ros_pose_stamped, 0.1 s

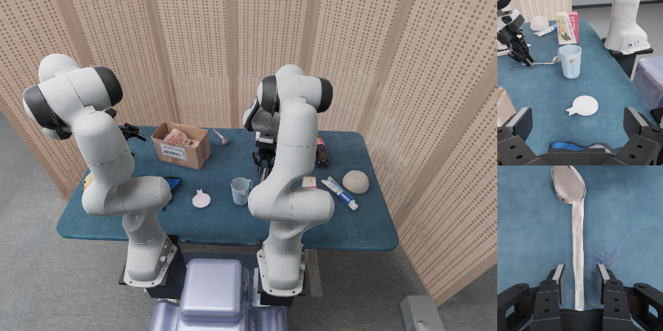R 433 -171 23, -45 9 -89, 17 98 1, 30. L 311 338 262, -17 -88 -45, -98 19 0, 85. Camera -537 -157 1066, 69 4 -72, 6 -100 0
right_pose: {position: {x: 0.4326, y: -0.1709, z: 0.0233}, orientation: {x: -0.083, y: -0.968, z: -0.027, w: 0.237}}
right_gripper: {position: 0.0298}
left_pose: {position: {x: 0.3108, y: 0.3381, z: 0.2622}, orientation: {x: 0.544, y: -0.656, z: 0.334, w: 0.403}}
left_gripper: {position: 0.0849}

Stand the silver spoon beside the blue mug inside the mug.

right_pose: {position: {x: 0.4331, y: -0.1716, z: 0.0205}, orientation: {x: -0.081, y: -0.968, z: -0.025, w: 0.237}}
right_gripper: {position: 0.0302}
left_pose: {position: {x: 0.3109, y: 0.3381, z: 0.2622}, orientation: {x: 0.544, y: -0.657, z: 0.333, w: 0.403}}
left_gripper: {position: 0.0850}
